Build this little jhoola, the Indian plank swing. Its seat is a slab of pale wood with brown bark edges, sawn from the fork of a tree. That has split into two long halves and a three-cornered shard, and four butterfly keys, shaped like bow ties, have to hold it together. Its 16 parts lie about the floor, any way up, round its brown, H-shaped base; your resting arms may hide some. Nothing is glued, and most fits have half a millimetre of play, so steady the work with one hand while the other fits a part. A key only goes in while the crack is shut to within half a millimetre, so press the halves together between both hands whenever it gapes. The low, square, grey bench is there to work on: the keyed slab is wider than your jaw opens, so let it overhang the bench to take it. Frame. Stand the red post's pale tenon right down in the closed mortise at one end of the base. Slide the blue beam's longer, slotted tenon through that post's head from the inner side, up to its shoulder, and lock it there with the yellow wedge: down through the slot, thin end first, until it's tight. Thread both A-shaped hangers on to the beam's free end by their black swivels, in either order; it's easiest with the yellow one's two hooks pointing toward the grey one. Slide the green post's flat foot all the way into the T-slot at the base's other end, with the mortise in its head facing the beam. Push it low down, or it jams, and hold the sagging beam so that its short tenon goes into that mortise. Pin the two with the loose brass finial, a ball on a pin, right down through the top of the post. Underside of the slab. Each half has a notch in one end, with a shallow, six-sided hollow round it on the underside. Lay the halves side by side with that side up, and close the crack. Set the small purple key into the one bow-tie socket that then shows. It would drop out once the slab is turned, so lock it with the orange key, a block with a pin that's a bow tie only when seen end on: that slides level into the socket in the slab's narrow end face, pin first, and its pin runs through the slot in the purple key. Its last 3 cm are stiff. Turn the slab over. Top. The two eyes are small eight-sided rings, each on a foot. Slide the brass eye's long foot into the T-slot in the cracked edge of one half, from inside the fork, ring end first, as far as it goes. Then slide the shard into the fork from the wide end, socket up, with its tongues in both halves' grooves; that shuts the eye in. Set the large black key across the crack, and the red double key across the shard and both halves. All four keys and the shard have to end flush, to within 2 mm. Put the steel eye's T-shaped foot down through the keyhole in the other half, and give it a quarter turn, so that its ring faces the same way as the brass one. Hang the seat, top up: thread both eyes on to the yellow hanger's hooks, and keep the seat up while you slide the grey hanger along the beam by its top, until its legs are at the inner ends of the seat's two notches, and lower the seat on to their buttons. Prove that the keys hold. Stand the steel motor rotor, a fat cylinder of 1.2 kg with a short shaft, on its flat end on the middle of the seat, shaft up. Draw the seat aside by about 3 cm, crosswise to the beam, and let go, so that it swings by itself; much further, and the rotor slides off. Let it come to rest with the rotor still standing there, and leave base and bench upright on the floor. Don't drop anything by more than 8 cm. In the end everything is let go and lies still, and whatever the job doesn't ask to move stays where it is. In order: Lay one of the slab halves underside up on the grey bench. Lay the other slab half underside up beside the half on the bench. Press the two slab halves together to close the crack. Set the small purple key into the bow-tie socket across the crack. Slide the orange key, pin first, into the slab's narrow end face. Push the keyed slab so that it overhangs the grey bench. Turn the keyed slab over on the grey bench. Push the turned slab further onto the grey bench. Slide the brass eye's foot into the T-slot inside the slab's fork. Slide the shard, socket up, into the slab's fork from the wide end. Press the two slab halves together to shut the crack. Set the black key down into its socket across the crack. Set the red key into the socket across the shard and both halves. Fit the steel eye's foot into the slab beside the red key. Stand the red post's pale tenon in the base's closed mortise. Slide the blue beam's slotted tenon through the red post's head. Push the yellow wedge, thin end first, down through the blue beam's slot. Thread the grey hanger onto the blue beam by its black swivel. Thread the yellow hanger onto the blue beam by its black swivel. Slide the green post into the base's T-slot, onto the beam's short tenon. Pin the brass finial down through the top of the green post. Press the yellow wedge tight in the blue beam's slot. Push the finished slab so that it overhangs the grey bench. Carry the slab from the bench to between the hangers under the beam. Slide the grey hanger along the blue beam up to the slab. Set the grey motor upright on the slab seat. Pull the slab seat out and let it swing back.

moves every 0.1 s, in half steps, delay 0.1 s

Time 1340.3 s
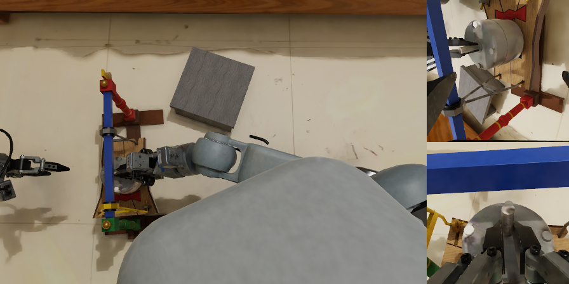C578 R435742284414551494493500600010e586700262 L408731282569572498428569499101e386600245

R500504500
R502504501
R502504501
R502504501
R502504501
R502504501
R502504501
R502504501
R504498501
R506492500
R506486500
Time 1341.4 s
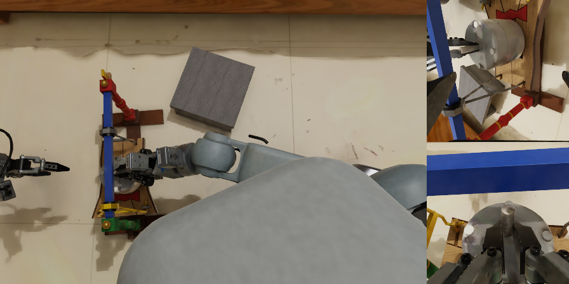C578 R435742284414551494493500600010e587700264 L408731282569572498428569499101e386600245

R502480501
R498474499
R494468500
R492470499
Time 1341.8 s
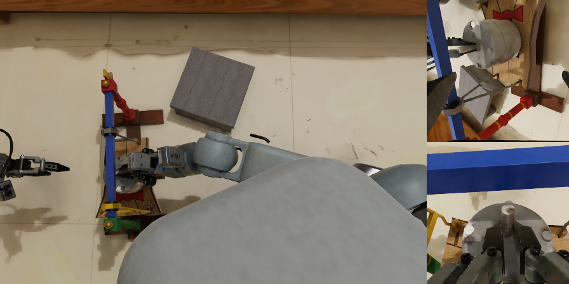C578 R437742284416554494493500600010e587699264 L408731282569572498428569499101e386600245

R489470500500498506491
R489470500502498507491
R489470500502498507491
R487470500502500507491
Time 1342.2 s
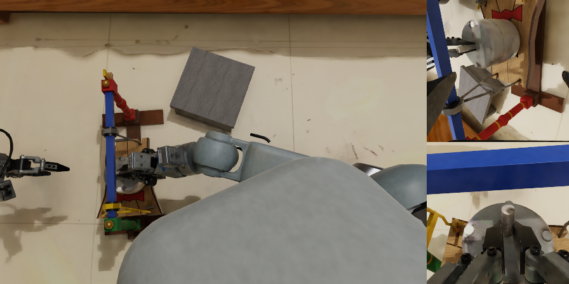C578 R437742284416554494493500600010e588699264 L408731282569572498428569499101e386600245

R487470500502500507491
R489474500500500506491
R492482499
R494490498
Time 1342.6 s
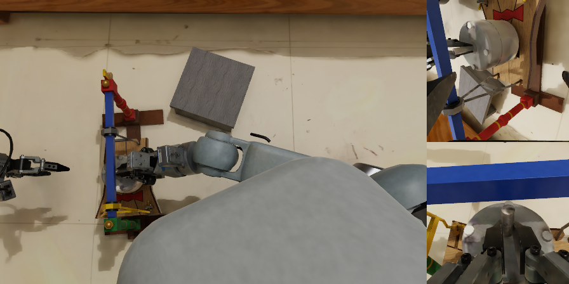C578 R436740284415553494493500600010e588699264 L408731282569572498428569499101e386600245

R495494496
R497496497
hold
hold
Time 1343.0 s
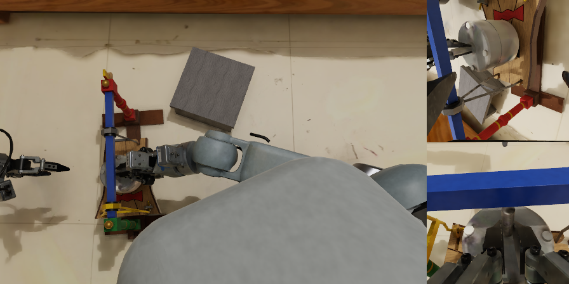C578 R436739284415552494493500600010e587699264 L408731282569572498428569499101e386600245

hold
R496504499
R494510498
R496512499
R500516500
R499514502
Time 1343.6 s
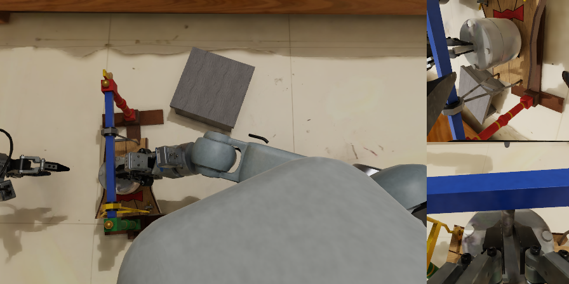C578 R435739283414551493493500600010e587700264 L408731282569572498428569499101e386600245

R499514502
R501516503
R502516505
R501516503e502498511
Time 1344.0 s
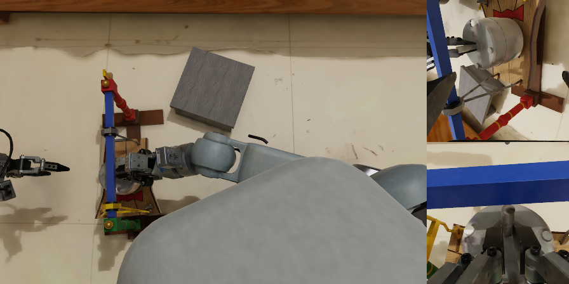C578 R434741283414551493493500600010e586700264 L408731282569572498428569499101e386600245

R501512503e502498511
R503508503
R504508506
R504506506
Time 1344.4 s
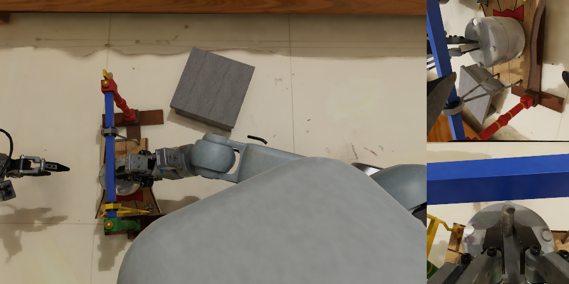C578 R434742283414551493493500600010e586700265 L408731282569572498428569499101e386600245

R502506505
R502506505
R501504503
R501504503
R501504503
R502506501
R502506501
R502508501
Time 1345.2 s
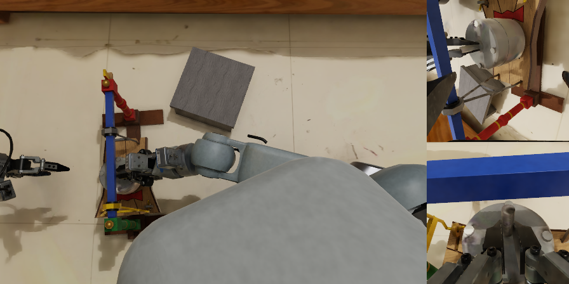C578 R434742283414551494493500600010e586699265 L408731282569572498428569499101e386600245

R502508501
R502508501
R502508501
R503508499501500498514
R504508500501500498513
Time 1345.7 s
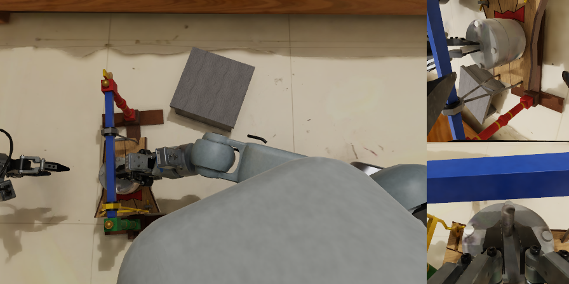C578 R434742283414551494493500600011e586699265 L408731282569572498428569499101e386600245

R504508500501500498511
R504508500
R504508500
R503506499
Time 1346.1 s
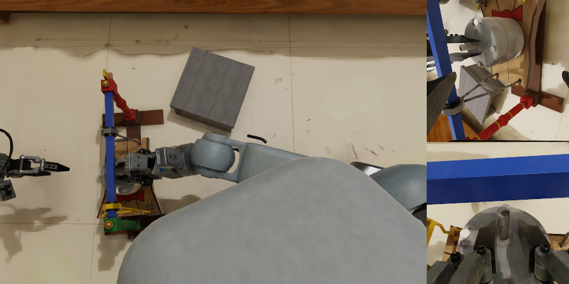C578 R434742284414551494493500600022e586699265 L408731282569572498428569499101e386600245

R503506499
R503504499500500500510
R503502499500500500510
R501502498500500500507
